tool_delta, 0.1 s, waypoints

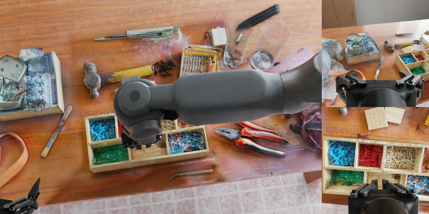R -45 938 249, -1 100 0, 97 1 23, 12. L -314 828 156, 12 57 81, 99 -1 -13, 102. Camera 986, 0 93 36, 100 0 0

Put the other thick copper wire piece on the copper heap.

R498499520500500500501
